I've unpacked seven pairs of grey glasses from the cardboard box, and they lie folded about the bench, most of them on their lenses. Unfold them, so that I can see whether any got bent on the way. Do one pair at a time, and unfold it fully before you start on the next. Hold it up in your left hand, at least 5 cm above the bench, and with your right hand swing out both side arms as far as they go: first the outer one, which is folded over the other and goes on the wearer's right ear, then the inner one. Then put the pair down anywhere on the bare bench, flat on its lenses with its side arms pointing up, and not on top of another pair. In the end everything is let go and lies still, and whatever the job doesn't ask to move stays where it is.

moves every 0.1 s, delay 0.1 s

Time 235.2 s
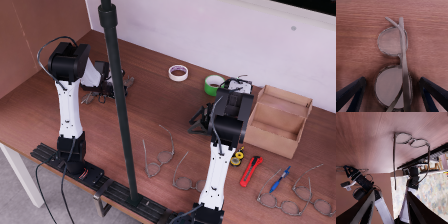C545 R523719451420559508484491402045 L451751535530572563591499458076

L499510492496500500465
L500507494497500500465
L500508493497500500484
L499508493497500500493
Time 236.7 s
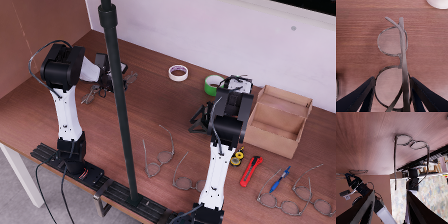C545 R524718452422562507486494401045 L456738530533573560587500451049

R496490518507492491500 L529468481507512504490
R497495515506494493500 L520475487506509503490
R496496514505494493500 L519476486506509503490
R496495515505493492500 L522476482506510504490
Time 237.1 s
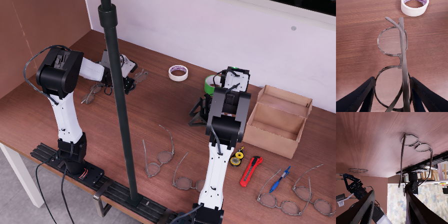C545 R524714456427568508491502400045 L466731523538572558580505441049

R495491518507492490500 L528471479508512504490
R495495515505494492500 L521473485508510502490
R496495514505494492531 L518475484508509502490
R496494515505494492531 L519475480507510503490
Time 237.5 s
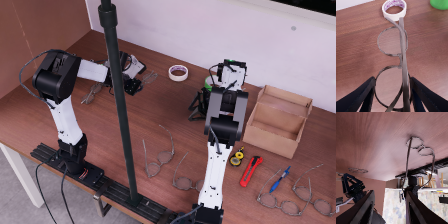C545 R524711460432573508497508400061 L475726517542571556573510432049

R495491518507493490515 L524472474508513503490
R495493515505494492500 L517476481507510502490
R495493514505494492500 L515476481508509501490
R496493515506494492500 L516477476507510502490
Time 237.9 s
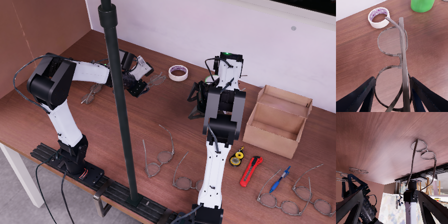C545 R524707463438578510503514401076 L482721509547571553564515424049

R494490518508493490500 L520474470508512502490
R494492514506494492500 L514478478507510501490
R494492514506495492500 L511479478507510501490
R494491514506495491500 L511480473507511502490
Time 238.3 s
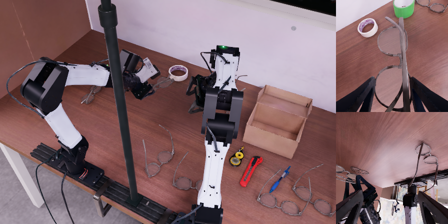C545 R523704467444582513509521403076 L489716501551570550554519418049

R493488517507494490500 L515476466508513502490
R493491514506495492500 L511479476508510501490
R494492514506495492500 L508481476508509501490
R494491514507495491500 L506481472507510501490
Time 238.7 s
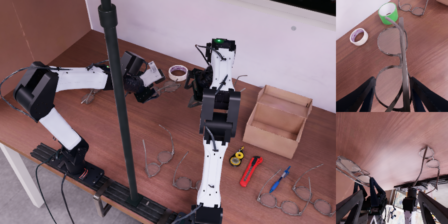C545 R523699470450585516514526404076 L494711491556568547543525413049

R492487516508494490500 L507479467508512501490
R492490513507495492500 L505481475507510500490
R493495514506496492500 L503487479506508501490
R493499513506497493500 L502492481504507501490
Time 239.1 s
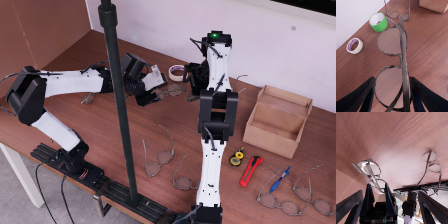C545 R521695473455587520520531407076 L497707481560567543531529410049

R492499514506498493500 L502491482504506501490
R492498514506498494500 L501491484504505500490
R492498511505499495500 L500491488504504500490
R493500511504499497500 L498492494503502499490
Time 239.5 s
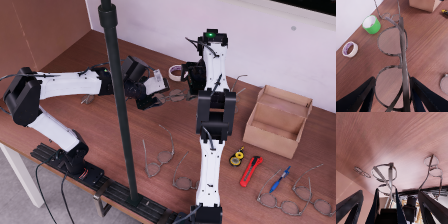C545 R520696475459589522523534409076 L499706475562568540525531408049

R494503509503500498500 L497493498503501499490
R494506507 L497494499503501499490
R493509505 L498494499
R493509502 L498494499
